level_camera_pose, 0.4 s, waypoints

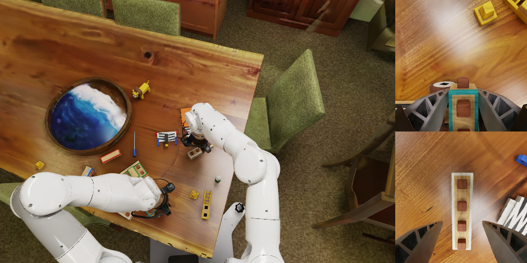R 3 1215 468, 0 100 -1, -51 0 86, 50. L -151 1202 211, 13 99 10, 61 0 -79, 31. Camera 1285, -1 91 41, 100 1 0
R501804367500600499449500586050 L462801303513599510561500421031

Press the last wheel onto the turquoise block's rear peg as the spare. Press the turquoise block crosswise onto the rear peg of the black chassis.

R501804367500600499449501586049 L462802302512599509561500421019
